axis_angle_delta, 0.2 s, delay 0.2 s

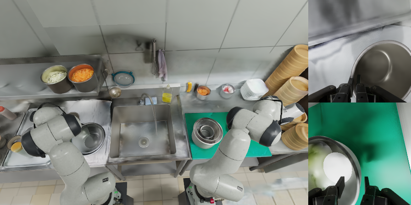R 367 -779 409, 6 25 -97, -26 -93 -26, 40. L 503 659 370, 28 -8 -96, 92 -25 29, 8. Camera -100 -7 1540, 56 -3 -83, -6 -100 -1

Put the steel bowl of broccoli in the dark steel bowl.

right position: 0.0 -0.5 -0.4; rotation: -0.07 -0.64 0.77 0.7; gripper: 0.0
left position: 0.0 0.0 0.0; rotation: -0.33 0.06 0.94 0.1; gripper: 0.0
